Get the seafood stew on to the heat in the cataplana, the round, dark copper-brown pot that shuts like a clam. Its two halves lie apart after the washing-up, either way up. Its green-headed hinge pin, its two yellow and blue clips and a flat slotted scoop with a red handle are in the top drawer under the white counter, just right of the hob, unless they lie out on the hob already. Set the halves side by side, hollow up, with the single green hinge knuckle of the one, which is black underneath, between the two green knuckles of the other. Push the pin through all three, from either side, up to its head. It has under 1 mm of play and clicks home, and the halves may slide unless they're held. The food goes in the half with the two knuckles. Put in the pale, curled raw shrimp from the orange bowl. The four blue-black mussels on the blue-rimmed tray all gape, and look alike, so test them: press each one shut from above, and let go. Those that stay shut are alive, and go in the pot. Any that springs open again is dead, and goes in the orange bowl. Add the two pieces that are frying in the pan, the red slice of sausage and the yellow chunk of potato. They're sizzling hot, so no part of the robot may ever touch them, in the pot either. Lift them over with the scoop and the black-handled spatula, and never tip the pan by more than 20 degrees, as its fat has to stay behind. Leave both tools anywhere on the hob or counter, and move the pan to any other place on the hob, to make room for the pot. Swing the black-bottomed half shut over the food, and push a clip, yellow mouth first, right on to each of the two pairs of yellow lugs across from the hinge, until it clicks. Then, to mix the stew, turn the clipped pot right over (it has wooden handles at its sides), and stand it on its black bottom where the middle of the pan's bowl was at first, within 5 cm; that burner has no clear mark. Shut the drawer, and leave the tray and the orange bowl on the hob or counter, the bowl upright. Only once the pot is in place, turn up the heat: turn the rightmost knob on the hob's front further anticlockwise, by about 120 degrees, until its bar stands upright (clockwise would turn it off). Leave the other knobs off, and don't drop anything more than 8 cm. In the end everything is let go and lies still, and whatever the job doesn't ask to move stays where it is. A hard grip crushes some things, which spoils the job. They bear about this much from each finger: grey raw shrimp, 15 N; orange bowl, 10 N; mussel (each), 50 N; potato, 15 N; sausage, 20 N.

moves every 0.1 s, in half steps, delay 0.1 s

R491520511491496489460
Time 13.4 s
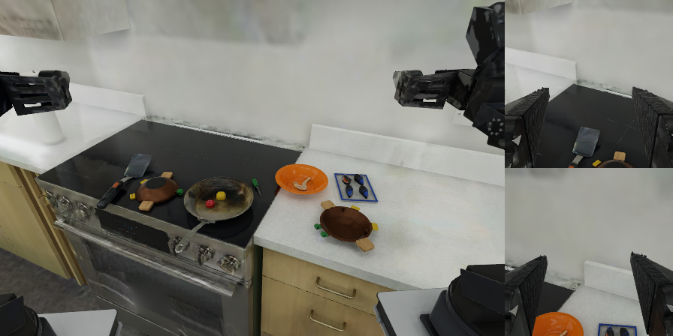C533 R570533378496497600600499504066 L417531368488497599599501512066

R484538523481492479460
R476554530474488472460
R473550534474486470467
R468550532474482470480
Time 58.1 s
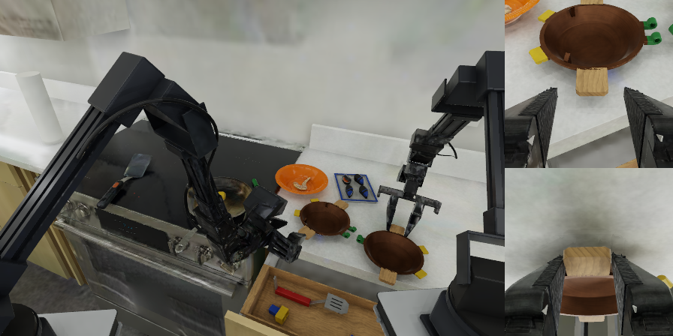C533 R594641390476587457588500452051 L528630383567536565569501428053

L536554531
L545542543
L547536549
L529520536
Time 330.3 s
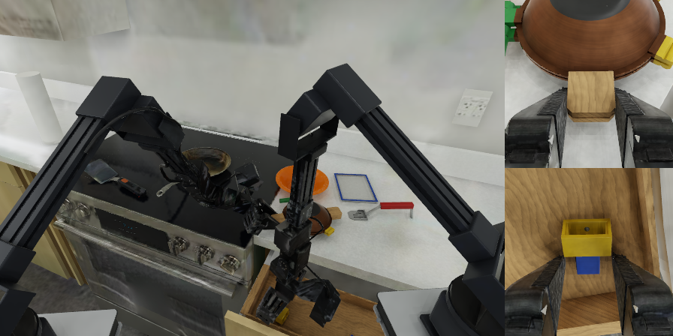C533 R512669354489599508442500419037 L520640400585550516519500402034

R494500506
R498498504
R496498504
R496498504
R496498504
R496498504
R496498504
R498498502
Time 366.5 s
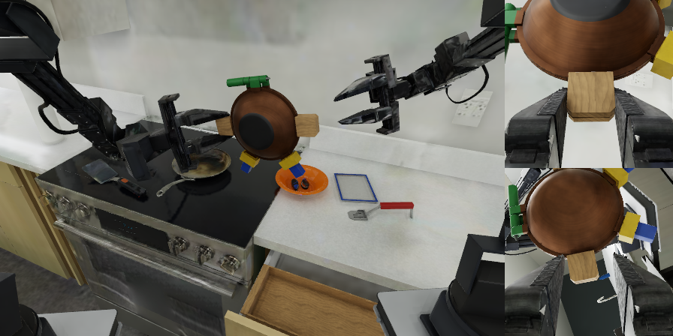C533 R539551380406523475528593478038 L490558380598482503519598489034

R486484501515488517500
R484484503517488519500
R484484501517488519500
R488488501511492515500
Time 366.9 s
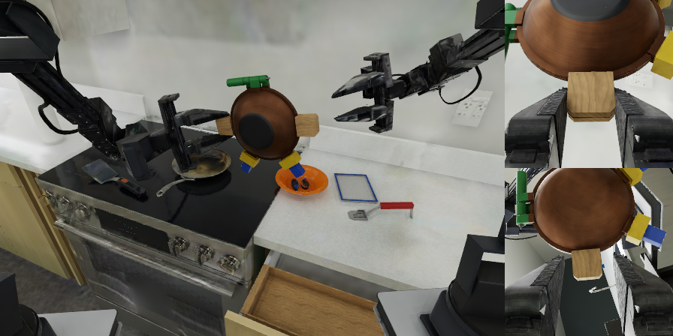C533 R537549380406517471522597488038 L490558380598481503519598489034

R492492503505496508500
R496494506504498506500
R496494504504498506500
R496494504504498506500
R496496504502496506500
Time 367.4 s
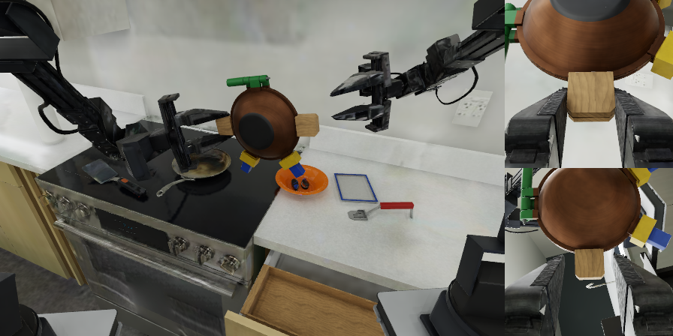C533 R536549380406516470520598490038 L490558380598481503519598489034

R498496502
hold
hold
hold
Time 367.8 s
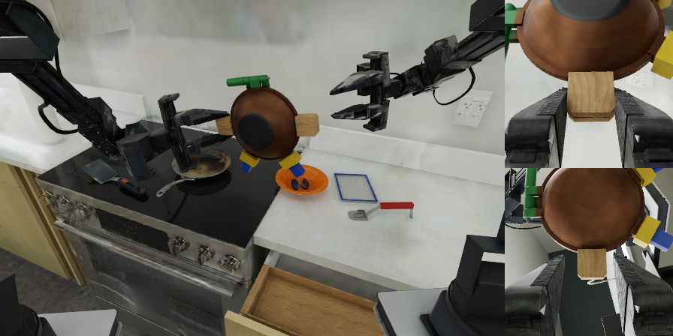C533 R536548381406514469518598490038 L490557380598481503519598489034

hold
R488500473500510500516
R476500448500520500516
R472498438498524500509
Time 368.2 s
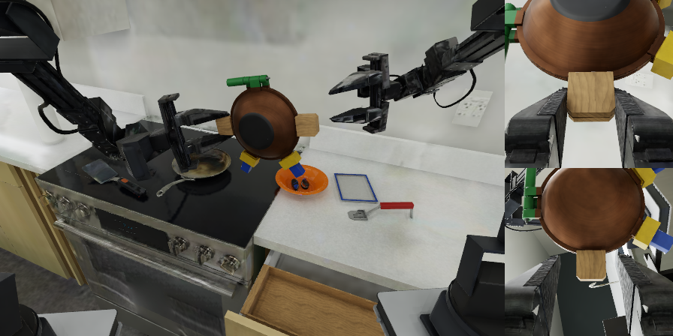C533 R534549376404514476517598489053 L490557380598481503519598489034

R469498432502524498500
R469500432504522496500
R471500436504520496500
R479502454502512496500
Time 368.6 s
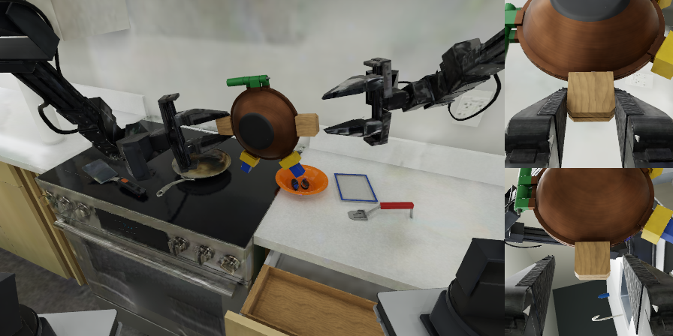C533 R529548365402516488517598490053 L490557380598481503519598489034

R476506470502506498500
R473508480
R471508484
R475508486
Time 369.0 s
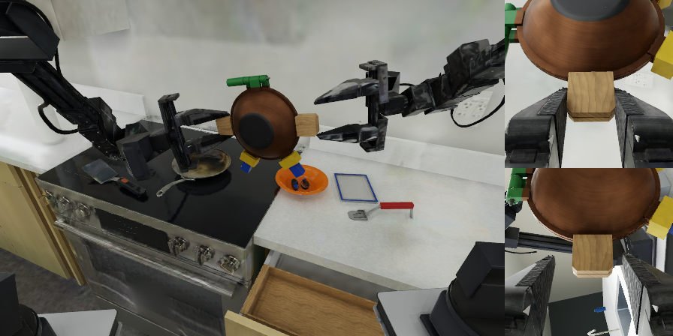C533 R525548363402516490517598491053 L490557380598481503519598489034

R479508488498502500500
R483508491
R483506489
R483508489
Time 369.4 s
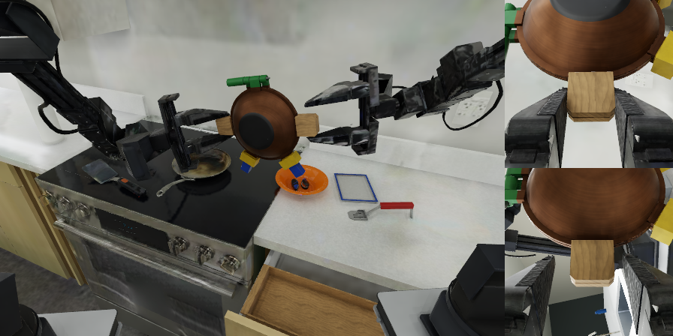C533 R521549362402516491517598491053 L490557380598481503519598489034

R483506489500500498500
R489506491
R496506494
R500506494
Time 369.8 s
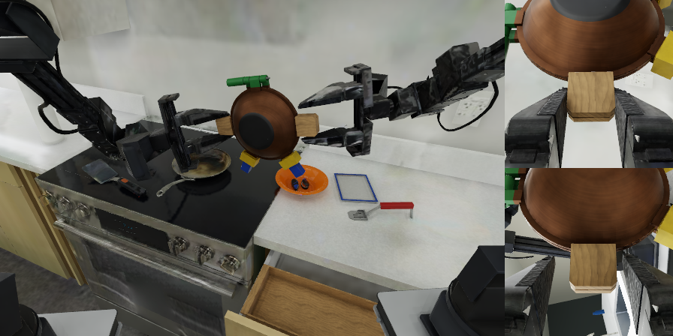C533 R519549361402517491517598492053 L490557380598481503519598489034

R500506494
R500506496
R500504496
R500504496
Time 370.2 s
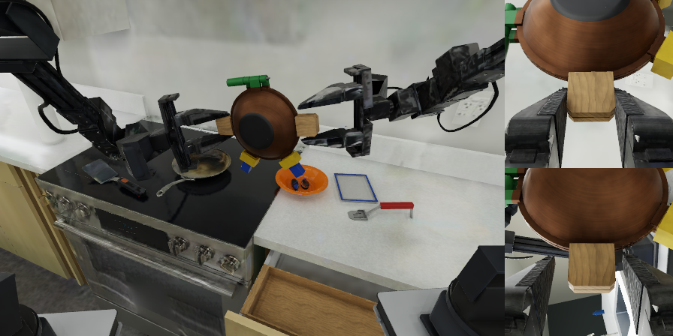C533 R519549361402517491517598491053 L490557380598481503519598489034

hold
hold
hold
hold
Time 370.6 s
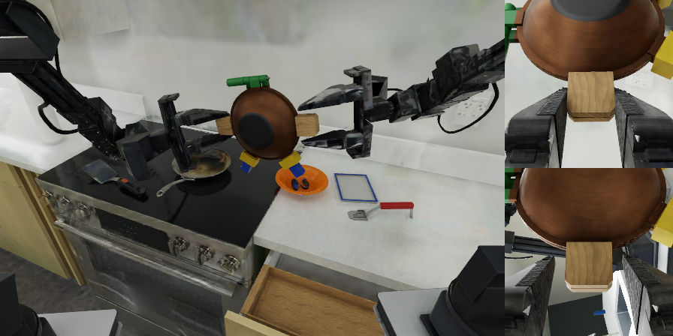C533 R519550361402517491517598491054 L490557380598481503519598489034

R500500500500500500460
R500500500500500500460
R500500500500500500461
R500498500500500500467
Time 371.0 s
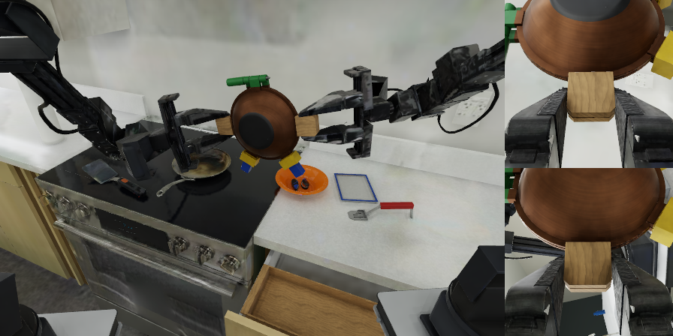C533 R519550360402517491518598491034 L490557380598481503519598489034

R500498500500500500467
R500500500500500500467
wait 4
L500502502500500500521
L500500502500500500521
L500500502502500500517
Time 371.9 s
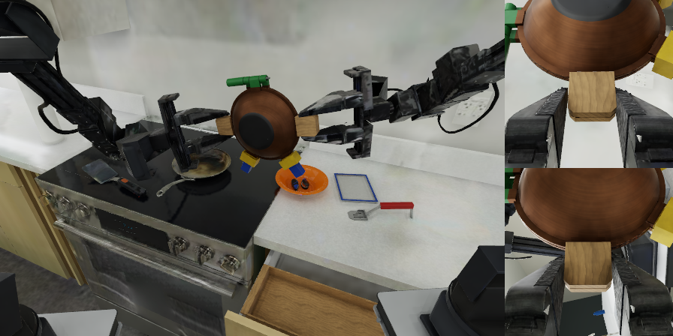C533 R520550360402518491519598491034 L490557380598480503520597489052

R500496502 L502506500
R500494504 L500506500
R498496502 L500506500
R500496502 L502504500
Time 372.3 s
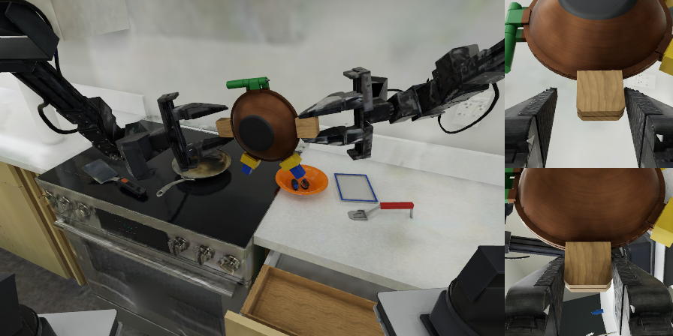C533 R519550360402518491518598491034 L490557380598481503519598489053

R500496502
hold
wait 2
L470508500
L442516498
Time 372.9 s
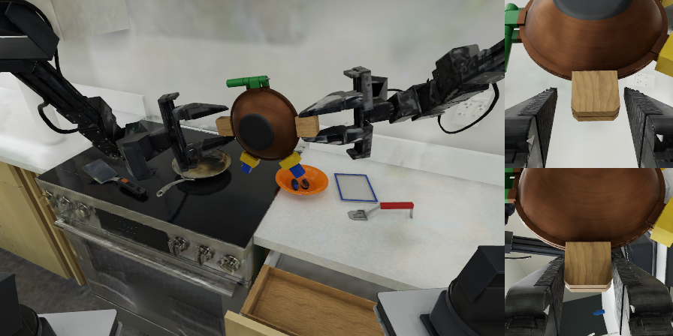C533 R519550360402517491518598491034 L490557379598482502519598490053

L422522498
L438532500486490499500
L460538495476482500500
R495514510505500484490 L484542493468476500500
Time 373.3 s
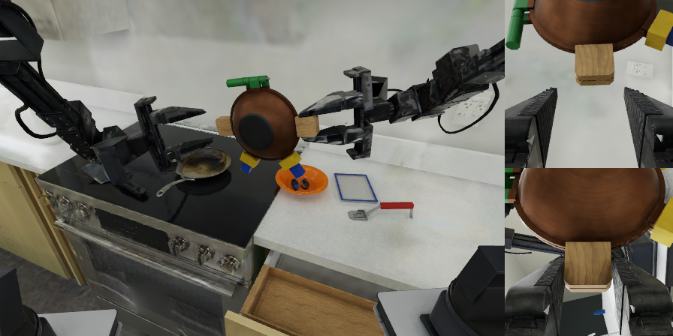C533 R519550360402517491518598491034 L478561380598482509519597488053

R489528519510498471490 L494542496464472501500
R484540523517496461490 L498542496462470501500
R482542525519494457490 L500544494462470503500
R482544527521496457490 L505546492462470503500
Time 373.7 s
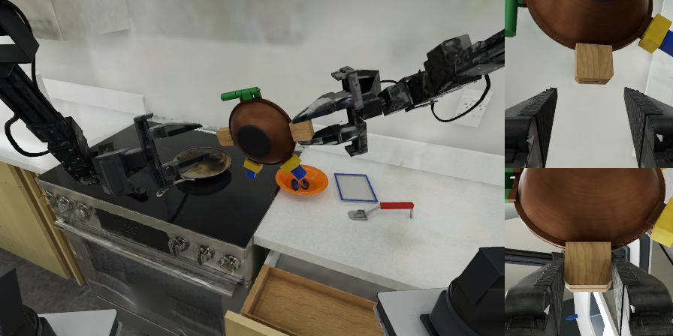C533 R517556364407536491537593497034 L477569381595487530522593472053

R484546529523496458490 L509548491462472503500
R486548531523496458490 L511552489462474505500
R486548533525496460490 L511554489461474507500
R485552537527498460490 L511558487461476507500
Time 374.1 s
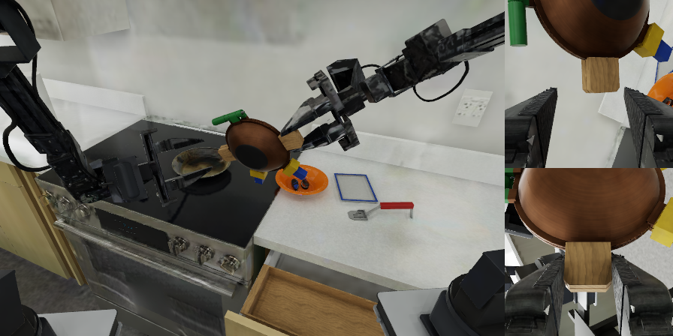C533 R514563369419558495558581510034 L477577381588498548525586456053

R483552537527498460490 L511560485461476509500
R483552539529498462490 L509562487463476509500
R483552543533496462490 L509562485463478509500
R483554545535496464490 L509562485463478509500
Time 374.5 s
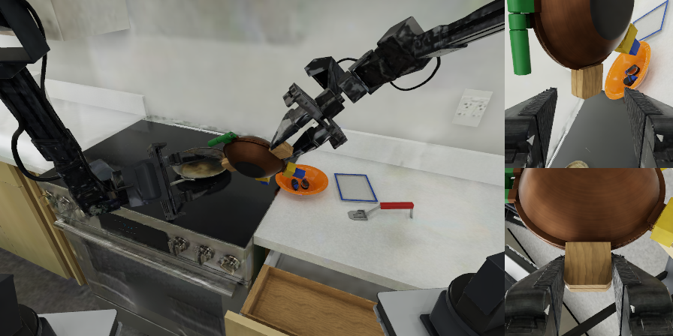C533 R511572374434575504574564522034 L479587381579514559529577443053

R483554547537496467490 L507562484465478510500
R482552549538496469490 L507564484465478510500
R480552553540496469490 L507564484465478510500
R480552553542494471490 L507570482465480510500
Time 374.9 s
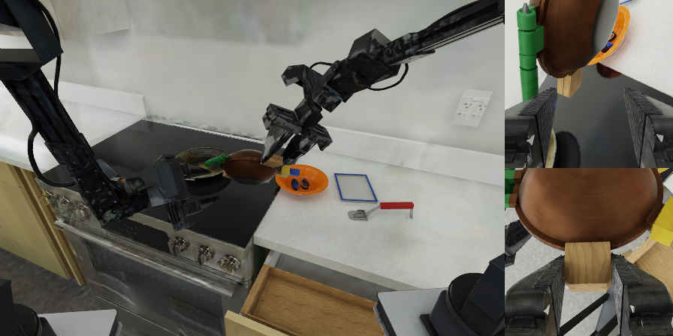C533 R508582381449584517583544534034 L480596381569530566534567434053

R478554555546490473490 L506572478463480509500
R478554559548488477490 L505572480465478510500
R474554558548486479490 L505572482465478510500
R474554560547486485490 L509568485467478508500
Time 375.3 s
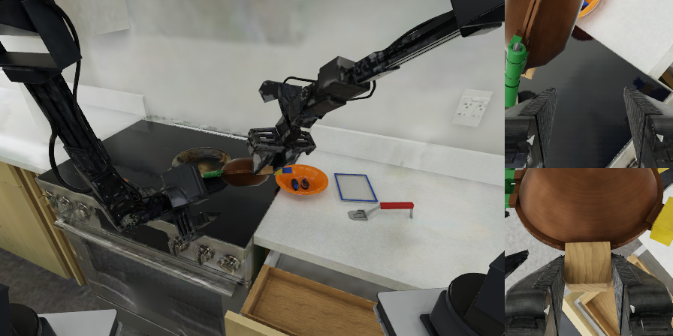C533 R503595390461584536586519548034 L480609379556549567542553426053

R470554558545482487490 L507564488469478506500
R477534544535486492490 L507546488478486504500
R475532542532482498490 L505544490480486505500
R468536550538480503490 L505550490478482504500
